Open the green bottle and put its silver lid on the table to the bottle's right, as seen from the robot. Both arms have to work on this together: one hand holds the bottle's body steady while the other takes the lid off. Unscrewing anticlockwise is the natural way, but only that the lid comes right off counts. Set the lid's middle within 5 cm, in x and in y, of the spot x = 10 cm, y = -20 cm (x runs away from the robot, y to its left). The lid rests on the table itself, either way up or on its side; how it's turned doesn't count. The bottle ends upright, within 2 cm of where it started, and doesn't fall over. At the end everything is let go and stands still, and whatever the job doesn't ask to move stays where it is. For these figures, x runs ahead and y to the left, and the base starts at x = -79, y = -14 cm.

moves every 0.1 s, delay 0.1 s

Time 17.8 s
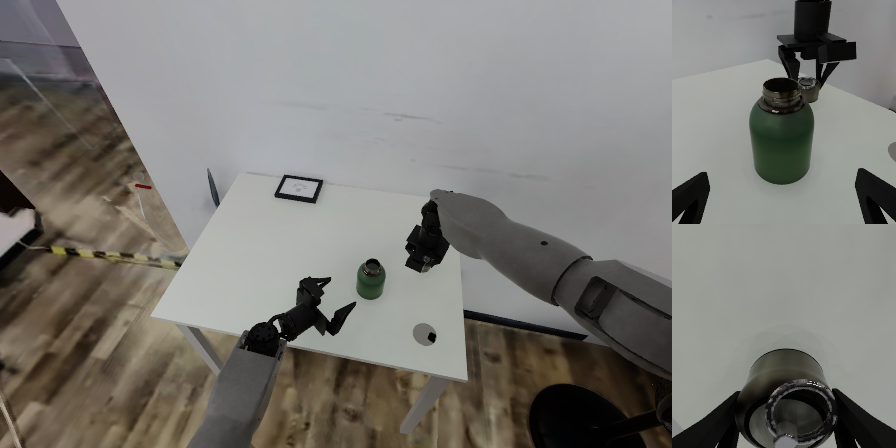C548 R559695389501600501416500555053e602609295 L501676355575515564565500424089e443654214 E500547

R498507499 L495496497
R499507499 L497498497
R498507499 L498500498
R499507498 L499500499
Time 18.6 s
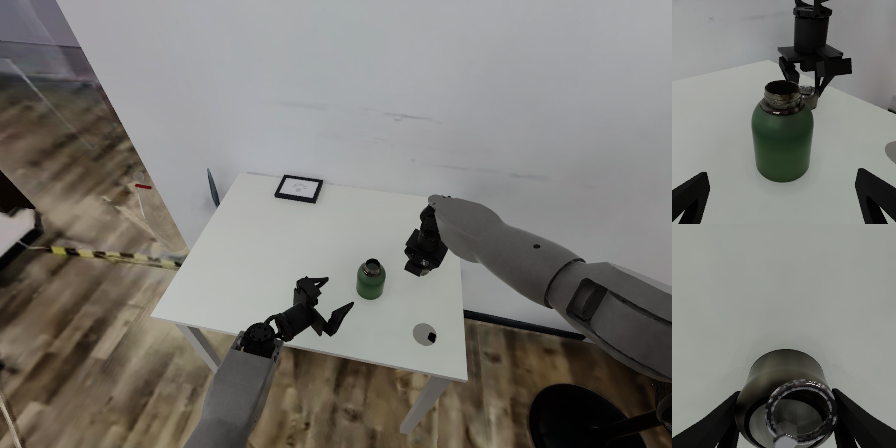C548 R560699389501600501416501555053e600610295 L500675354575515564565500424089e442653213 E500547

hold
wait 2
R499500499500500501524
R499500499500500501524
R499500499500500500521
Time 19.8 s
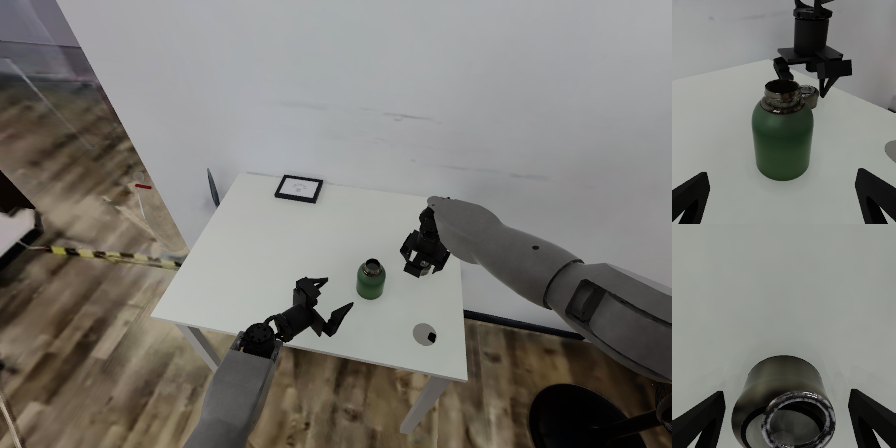C548 R559699388502600500416502554075e601609295 L500675354575515564565500424089e442653213 E500547

R499459501
R504447504
R506445506501501501515
R504450505501500501515
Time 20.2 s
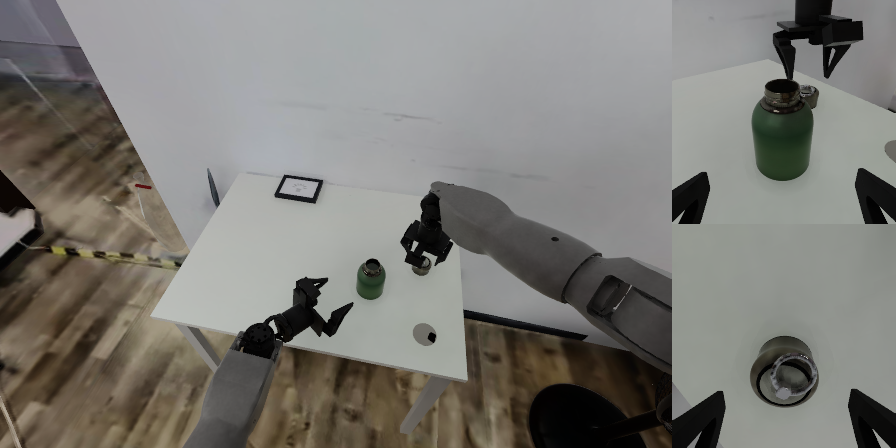C548 R558685387501600499415501553078e606607295 L500675354575515564565500424089e442653213 E500547

R503472503501500500508
R501490501
R502500499
R501503497
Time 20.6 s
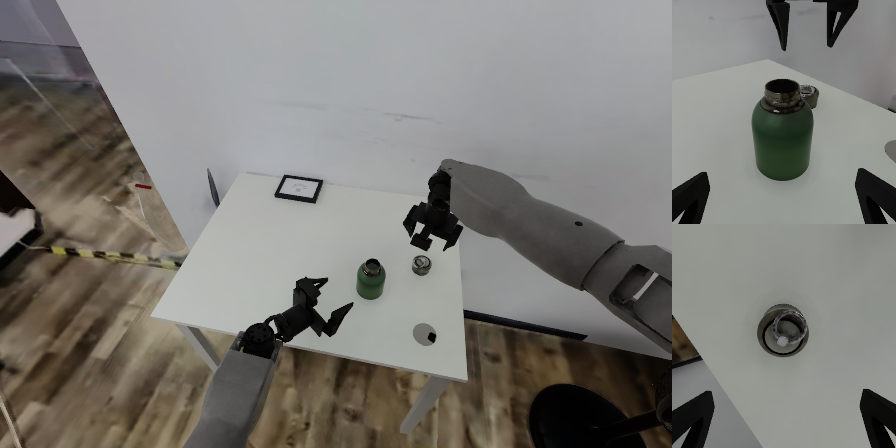C548 R559674389501600501416500554089e610603295 L500675354575515564565500424089e442653213 E500547

R501501499
hold
hold
hold
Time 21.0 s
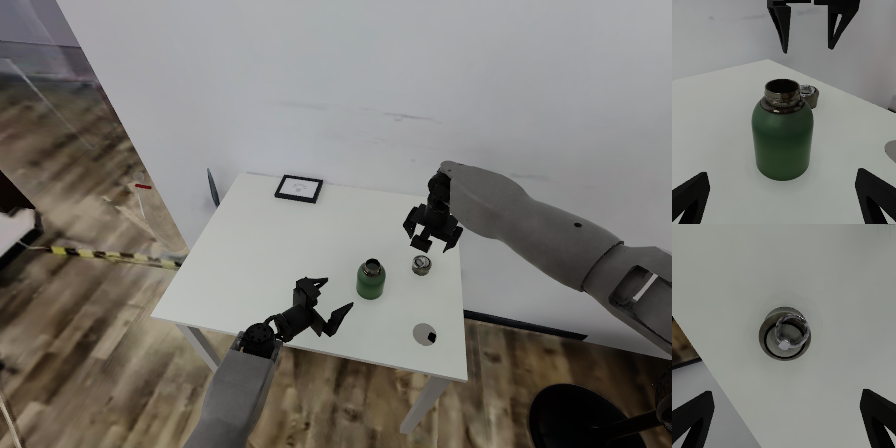C548 R559674389501600501416500554089e611603295 L500675354575515564565500424089e442653213 E500547

hold
hold
hold
hold
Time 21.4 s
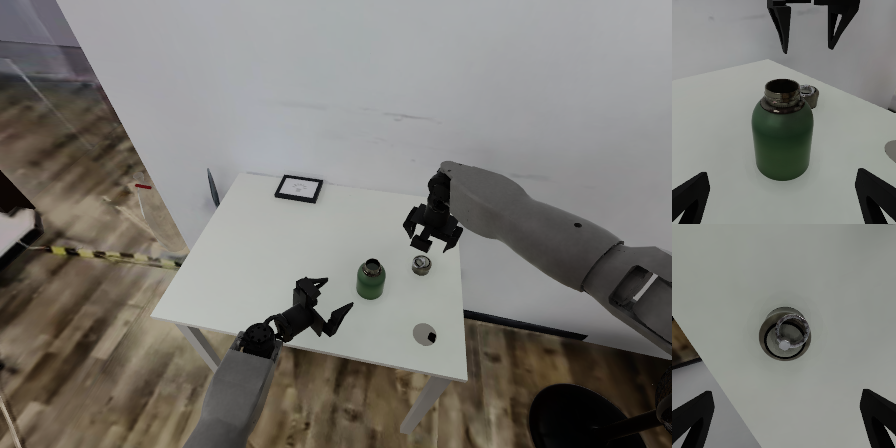C548 R559674389501600501416500554089e611603295 L500675354575515564565500424089e442653213 E500547

hold
hold
hold
hold
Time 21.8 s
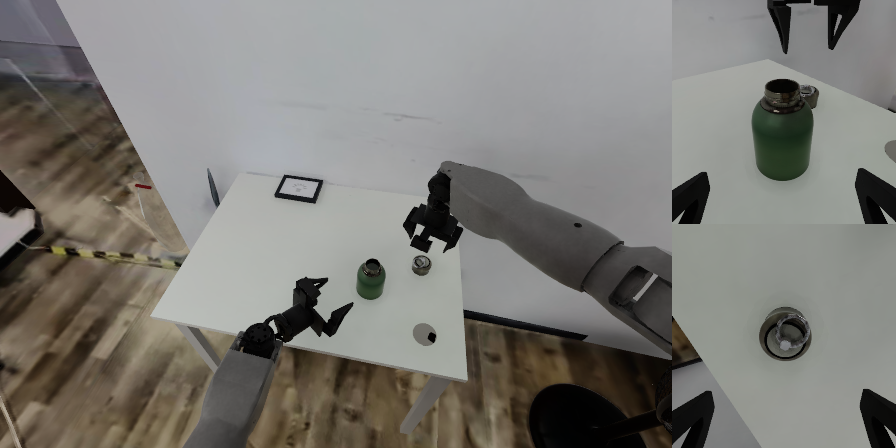C548 R559674389501600501416500554089e611603295 L500675354575515564565500424089e442653213 E500547

hold
hold
hold
hold
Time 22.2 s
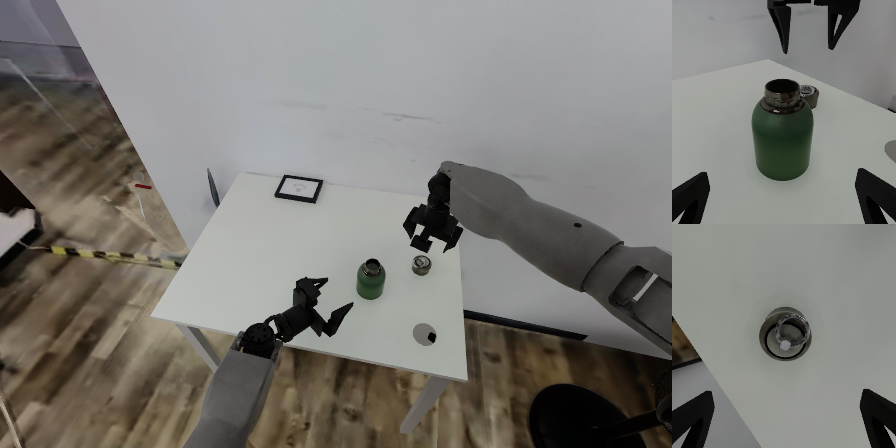C548 R559674389501600501416500554089e611603295 L500675354575515564565500424089e442653213 E500547

done
